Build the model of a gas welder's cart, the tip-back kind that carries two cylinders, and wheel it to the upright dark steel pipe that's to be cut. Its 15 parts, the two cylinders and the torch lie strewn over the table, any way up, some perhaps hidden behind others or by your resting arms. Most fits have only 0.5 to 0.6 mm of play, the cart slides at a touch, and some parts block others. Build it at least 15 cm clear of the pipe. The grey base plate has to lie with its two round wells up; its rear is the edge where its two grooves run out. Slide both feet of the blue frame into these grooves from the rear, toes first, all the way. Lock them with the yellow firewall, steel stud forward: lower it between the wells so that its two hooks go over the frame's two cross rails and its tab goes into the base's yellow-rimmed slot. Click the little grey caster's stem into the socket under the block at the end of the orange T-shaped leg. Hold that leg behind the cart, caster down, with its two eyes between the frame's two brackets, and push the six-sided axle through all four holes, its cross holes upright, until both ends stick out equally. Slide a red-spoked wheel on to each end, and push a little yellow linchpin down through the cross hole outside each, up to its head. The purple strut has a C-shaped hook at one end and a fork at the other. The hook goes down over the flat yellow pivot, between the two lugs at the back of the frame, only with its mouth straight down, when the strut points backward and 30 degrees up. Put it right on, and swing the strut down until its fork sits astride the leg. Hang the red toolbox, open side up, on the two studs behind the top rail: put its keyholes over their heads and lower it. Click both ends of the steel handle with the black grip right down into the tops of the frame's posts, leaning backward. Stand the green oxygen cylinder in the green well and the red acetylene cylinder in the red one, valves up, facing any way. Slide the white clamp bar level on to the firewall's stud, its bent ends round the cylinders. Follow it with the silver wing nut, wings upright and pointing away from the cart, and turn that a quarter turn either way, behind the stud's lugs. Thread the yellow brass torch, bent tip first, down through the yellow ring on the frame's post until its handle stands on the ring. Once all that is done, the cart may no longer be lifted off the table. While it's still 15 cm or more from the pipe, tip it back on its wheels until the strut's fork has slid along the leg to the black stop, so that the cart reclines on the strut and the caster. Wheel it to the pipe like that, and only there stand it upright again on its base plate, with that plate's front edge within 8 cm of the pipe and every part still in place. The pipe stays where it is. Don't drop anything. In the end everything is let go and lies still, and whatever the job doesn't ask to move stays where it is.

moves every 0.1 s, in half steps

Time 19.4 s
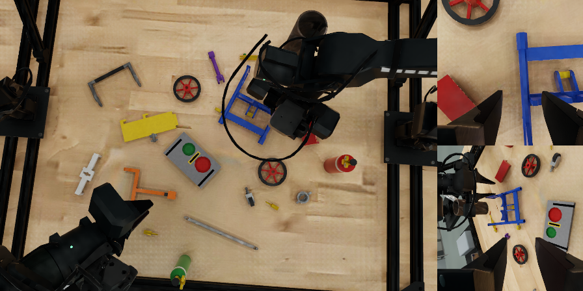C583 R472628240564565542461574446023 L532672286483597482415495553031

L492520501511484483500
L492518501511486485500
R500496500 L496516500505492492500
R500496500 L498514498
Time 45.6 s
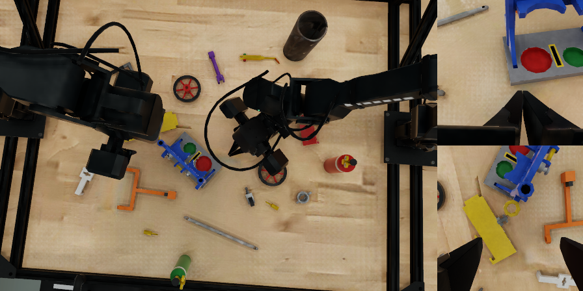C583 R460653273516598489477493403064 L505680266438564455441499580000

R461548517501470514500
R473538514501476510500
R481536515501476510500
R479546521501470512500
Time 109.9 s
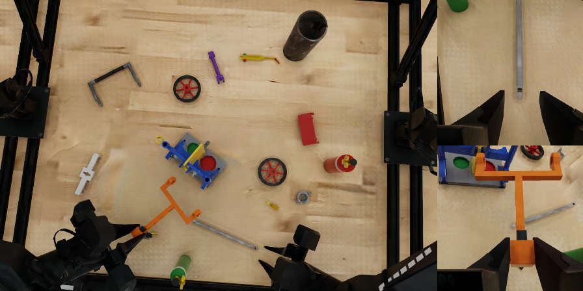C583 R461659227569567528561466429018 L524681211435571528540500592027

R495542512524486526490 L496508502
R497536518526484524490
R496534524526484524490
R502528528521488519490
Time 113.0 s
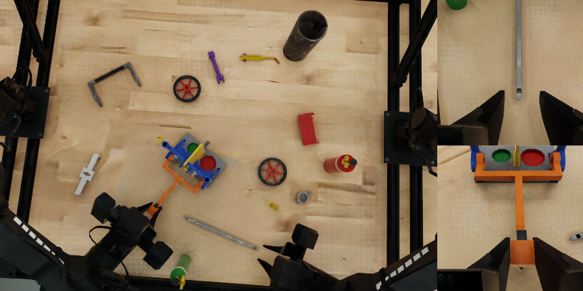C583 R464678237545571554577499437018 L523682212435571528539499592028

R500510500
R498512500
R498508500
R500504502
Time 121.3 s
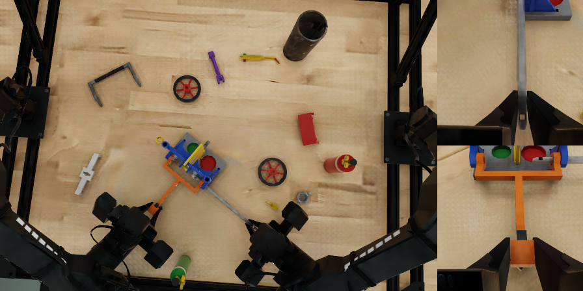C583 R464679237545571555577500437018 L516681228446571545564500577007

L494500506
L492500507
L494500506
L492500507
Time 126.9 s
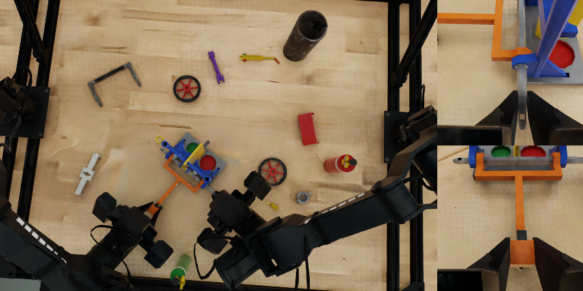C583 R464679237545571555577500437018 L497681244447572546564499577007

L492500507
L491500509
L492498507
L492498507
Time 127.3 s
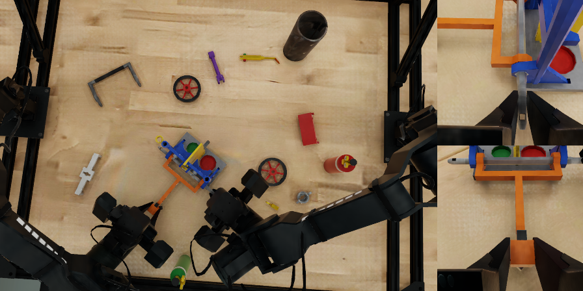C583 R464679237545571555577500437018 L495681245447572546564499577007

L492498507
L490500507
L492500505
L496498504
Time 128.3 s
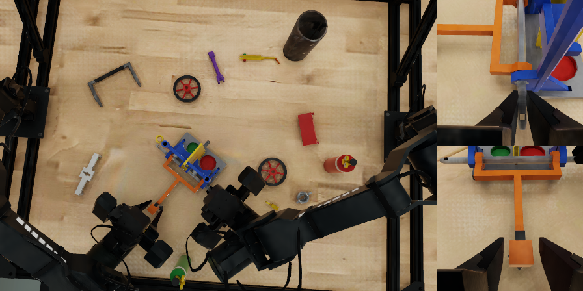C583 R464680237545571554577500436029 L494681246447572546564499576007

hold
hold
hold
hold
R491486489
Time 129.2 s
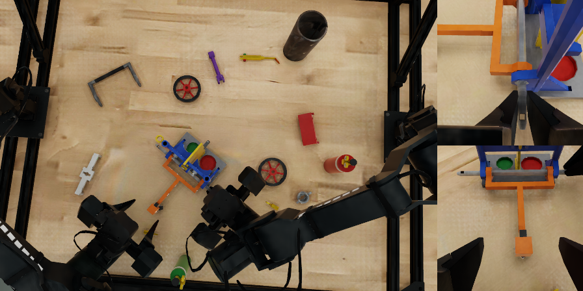C583 R461668236545572553576500435068 L494681246447572546564499576007

R503420570494508504518
R508428590492506503507
R510434592490506501500
R510452584494504500500
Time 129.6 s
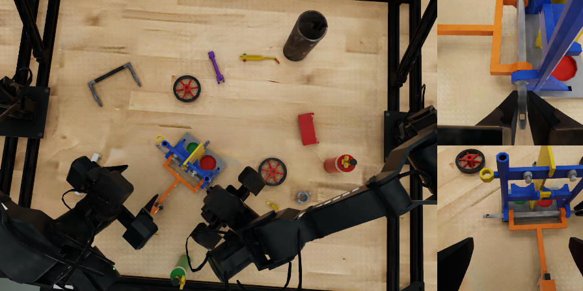C583 R462654253546576547573498432079 L494681246447572546564499576007

R507466574496504500500
R507474568496504498500
R505484542
R507488546498500498500
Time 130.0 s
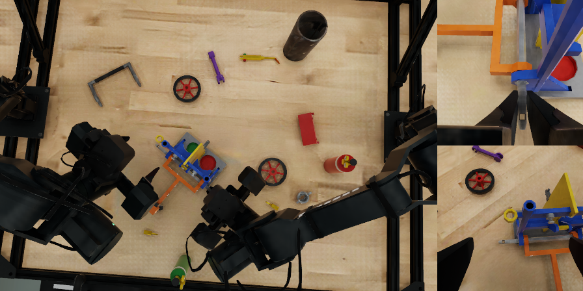C583 R464649264547577544571496430079 L494681246447572546564499576007

R510488557496500496500
R513486575
R507490548498502498500
R511498545500502496500
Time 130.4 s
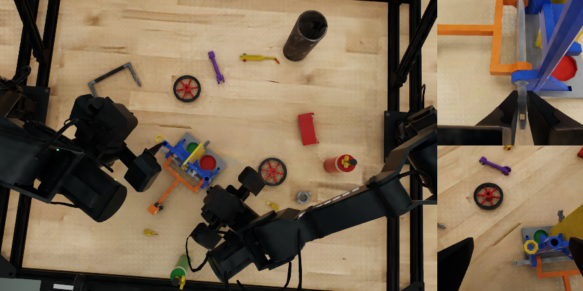C583 R466647276549577541571492430079 L494681246447572546564499576007

R516502559502502496500
R523502573502502494500
R513500547
R517510543504502498500
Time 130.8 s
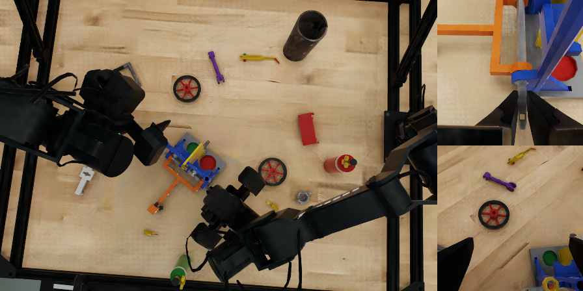C583 R469647287552575541570490429079 L494681246447572546564499576007

R526516552506502496500
R531522566508504495500
R519514541504504498500
R518524535506502500500
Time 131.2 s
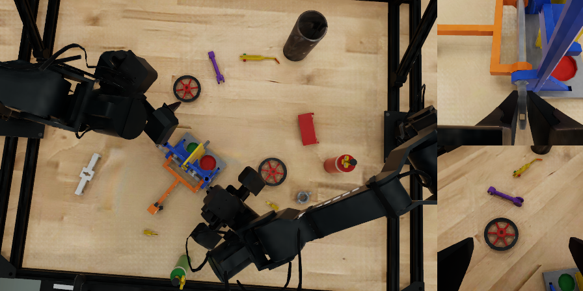C583 R474651296555573542568492427079 L494681246447572546564499576007

R527534540508504499500
R530546552510504501500
R518528533506504500500
R514538523506504502500
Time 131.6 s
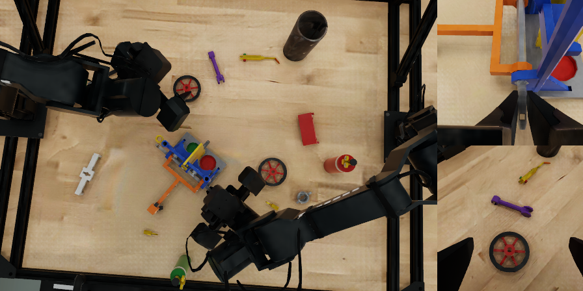C583 R478658304556570544566495425079 L494681246447572546564499576007

R518554523506506504500
R518562527508506503500
R511538517506504502500
R507532508
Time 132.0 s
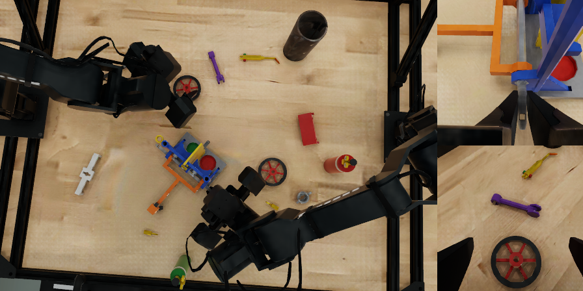C583 R481668308556570545563499422079 L494681246447572546564499576007

R504534506502500502500
R502536504
R500528504
R500520504500502502500
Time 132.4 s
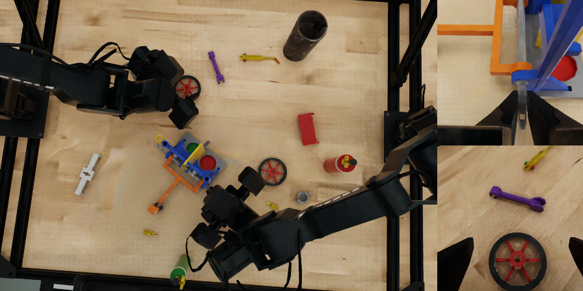C583 R481674309556570545563500422079 L494681246447572546564499576007

R500516502
R500514500
R500514500
R500512502
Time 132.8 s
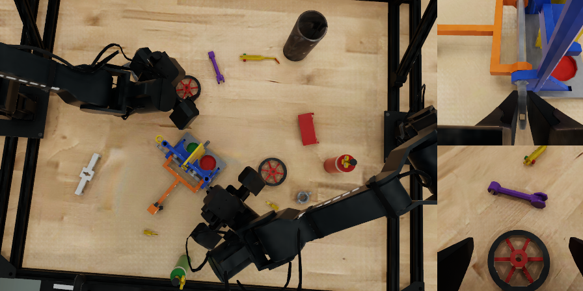C583 R482677309556570544562500422079 L494681246447572546564499576007

R500510502
R500510500
R500510500
R498508500
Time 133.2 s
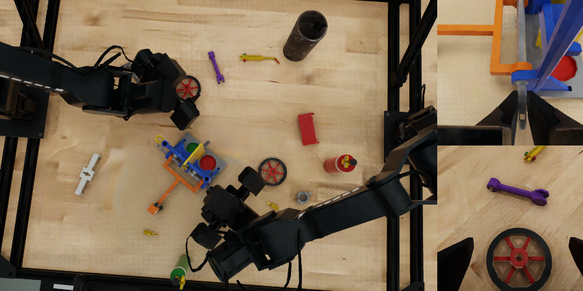C583 R482678309556570544562500422079 L494681246447572546564499576007

hold
hold
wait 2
R500516502
R502526500
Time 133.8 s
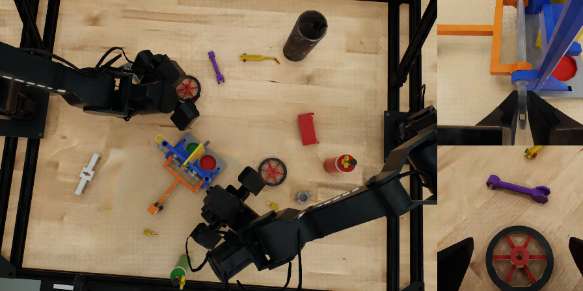C583 R481680309556570544562500422079 L494681246447572546564499576007

R502530500
R500524500
R500514500
R500512500
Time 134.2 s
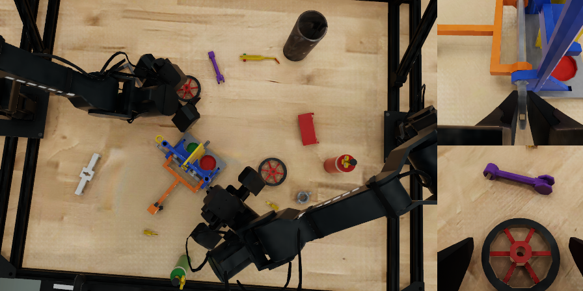C583 R481684309556570544562500422079 L494681246447572546564499576007

R500512500
R500512500
R500510500
R500510500
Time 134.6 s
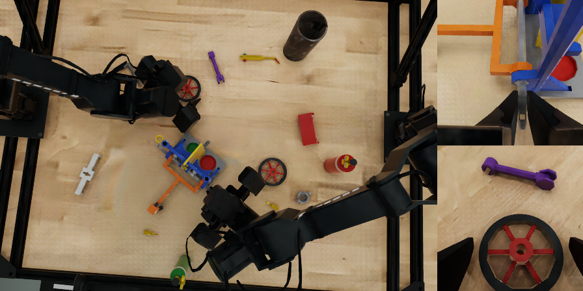C583 R481687309556570544562500422079 L494681246447572546564499576007

R500510502
R500508500
R500504500500500500460
R500500500500500500460
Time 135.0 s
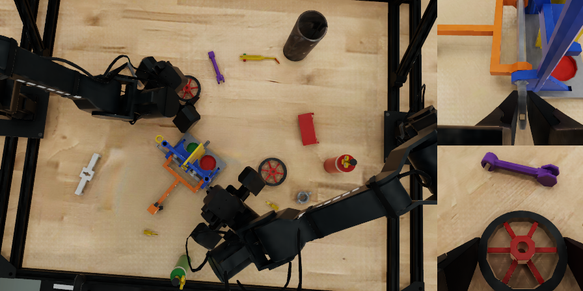C583 R481688309556570545562500422067 L494681246447572546564499576007

R500500502500500498460
R500500500500500500460
R500500500500500500460
hold
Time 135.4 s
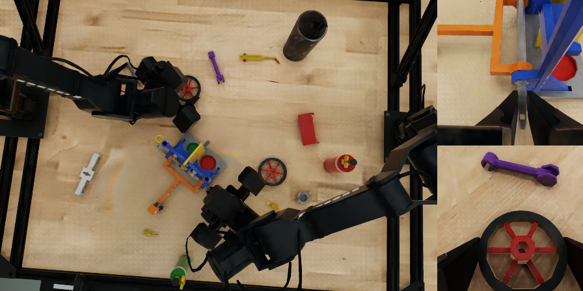C583 R481688309556570545562500422068 L494681246447572546564499576007

hold
hold
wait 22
R498482500498498498490
R498464498496496498490
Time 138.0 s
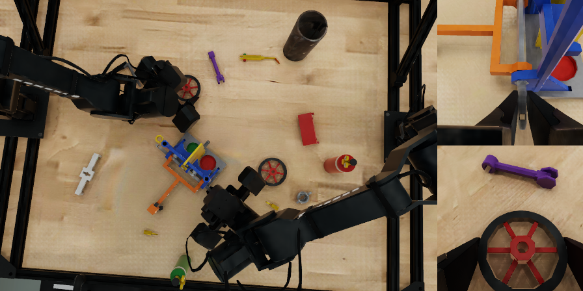C583 R481686309556570544563499422068 L494681246447572546564499576007

R496464494485490491490
R491474493475484486490
R489486489469482482490
R489490487467482484490
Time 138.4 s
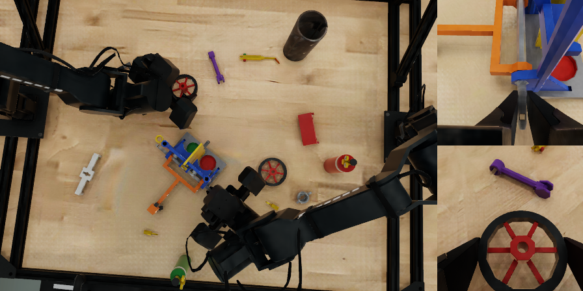C583 R480682308558571540569484430068 L494681246447572546564499576007

R489492487469482484490
R491492487469482484490
R489494487467480486490
R489492485467482486490
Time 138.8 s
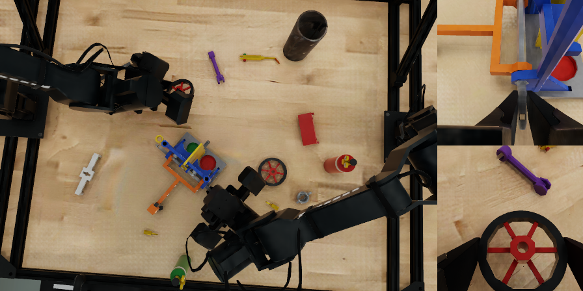C583 R477680305561573531575460448068 L494681246447572546564499576007

R489494483467482488490
R489496483467482488490
R489494483467482488490
R485496481465482490490
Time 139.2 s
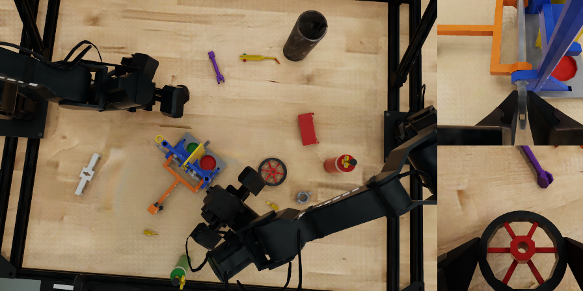C583 R475679302563574523577444470068 L494681246447572546564499576007

R487494481465482490490
R487496479465482492490
R485498479465482492490
R487496479465484492490
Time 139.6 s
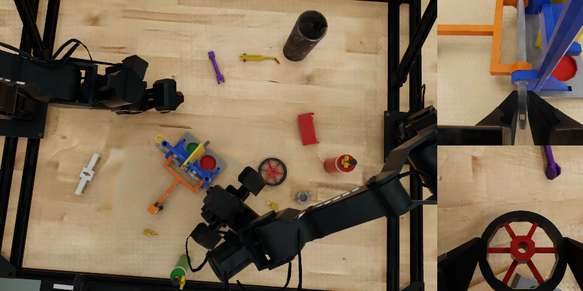C583 R472678298564575515577436491068 L494681246447572546564499576007

R484498477464484494490
R484496477464484494490
R482496475464484494490
R482498475464484496490
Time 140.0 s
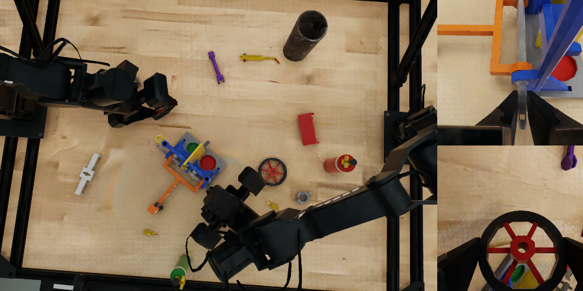C583 R469678294566575504574434517068 L494681246447572546564499576007

R482498475464484498490
R482498473464486498490
R480498471462486501490
R478498471462486501490
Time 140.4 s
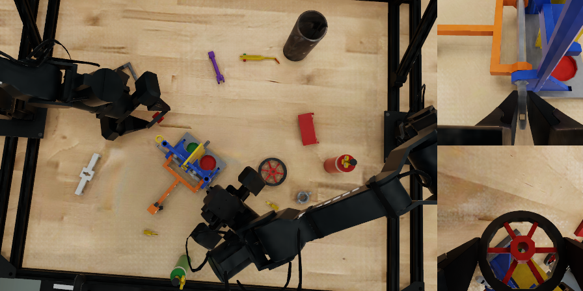C583 R465678288567574492569442543068 L494681246447572546564499576007

R480500471462486503490
R478502471462486505490
R480502469462486505490
R480504469462488505490
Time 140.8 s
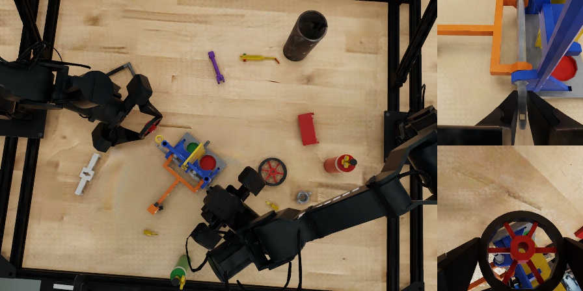C583 R460678282566572480565458564068 L494681246447572546564499576007

R482508471466490506490
R486510475472492506490
R493510480478492505490
R495508486486496503490
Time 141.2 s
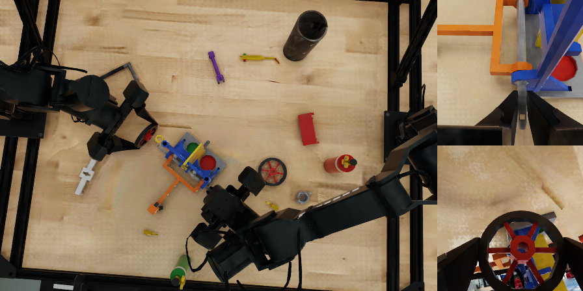C583 R458680278565570472562473574068 L494681246447572546564499576007

R500508494
R504510496
R506510496
R504510496
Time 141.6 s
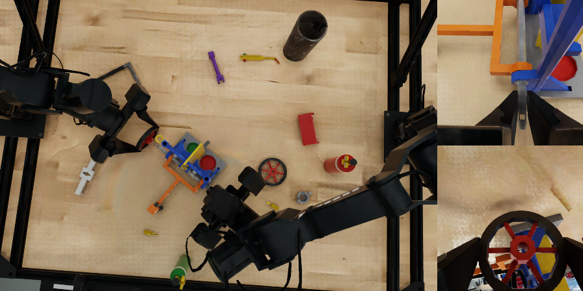C583 R458682276565570470562474574068 L494681246447572546564499576007

R504510498
R504510498
R504508498
R502504498
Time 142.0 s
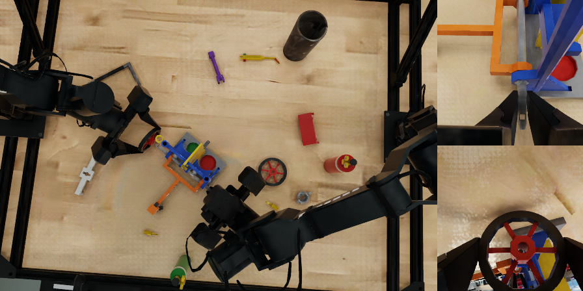C583 R459684276565570470562474574068 L494681246447572546564499576007

hold
hold
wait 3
R504502500
R508502499
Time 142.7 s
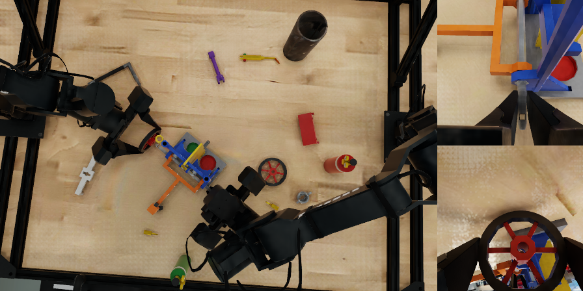C583 R459684276565570470562474574068 L494681246447572546564499576007

R508502497
R508500493
R510500493
R508500495
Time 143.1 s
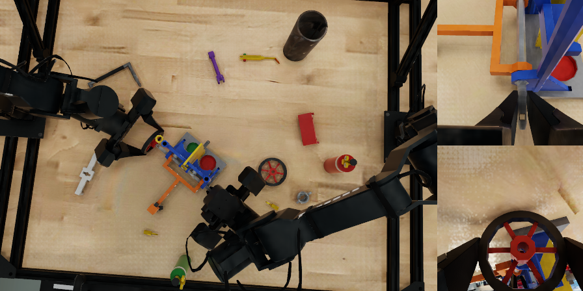C583 R461684275565570471562474574068 L494681246447572546564499576007

R508498495
R508498493
R507500491
R508500495
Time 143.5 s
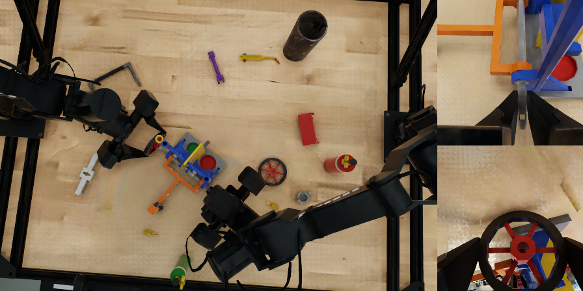C583 R462684274565570471562474574068 L494681246447572546564499576007

R508498495
R508498493
R508500493
R506500496
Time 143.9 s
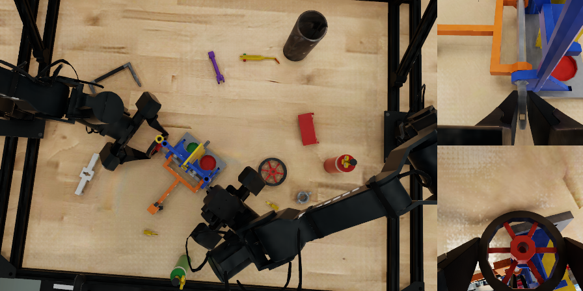C583 R464684272565570471562474574068 L494681246447572546564499576007

R506498496
R508500493
R510500493
R508498495
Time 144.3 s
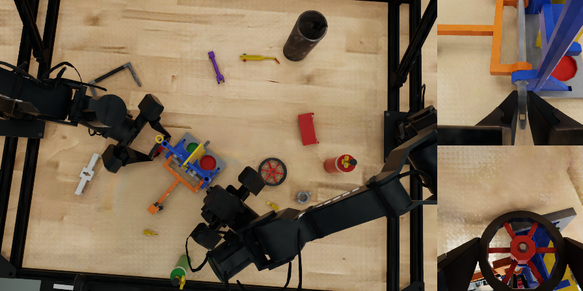C583 R465684271565570471562474574068 L494681246447572546564499576007

R506500496500500498490
R508500493
R508500493
R506500496
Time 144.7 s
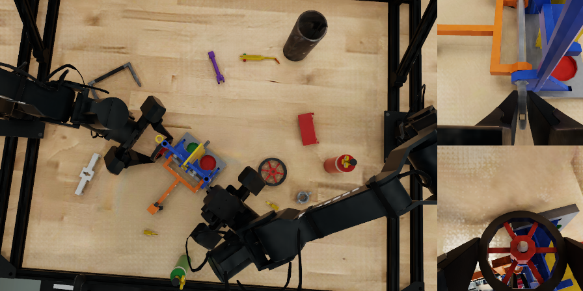C583 R466684270566569470562473574068 L494681246447572546564499576007

R506500496
R508498493
R510498493
R506500496
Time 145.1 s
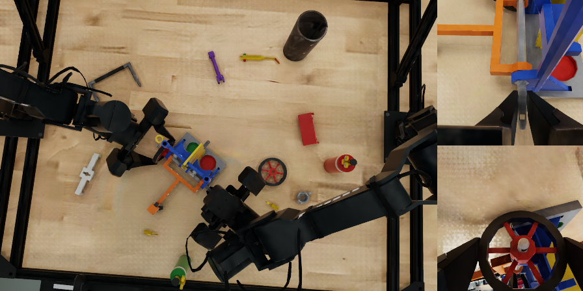C583 R467684269566570471562473574068 L494681246447572546564499576007

hold
hold
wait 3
R502500498498500500514 L500502500500500502514
R502500500498500500513 L500500498498500502514
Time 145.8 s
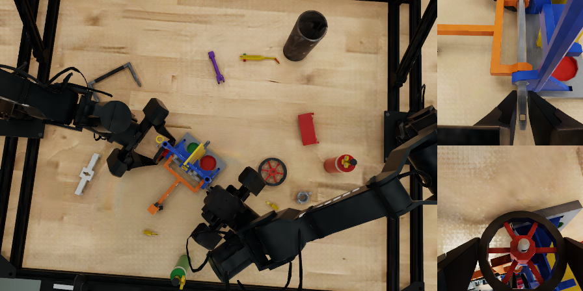C583 R468684269566570471561473574073 L494681246447571545564500576013

R502500500500500500512 L500500500500500500511
hold
hold
hold
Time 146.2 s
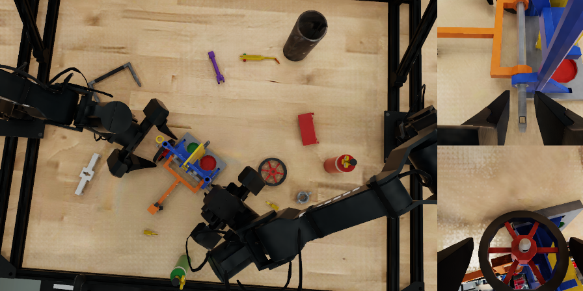C583 R468684269565570470562474574079 L494681247447571546565500576019

hold
R485486509 L512488493
R471474514 L523472484
R455464513508506499460 L539468487493500492540
R444462506514512497460 L548470497487502487540
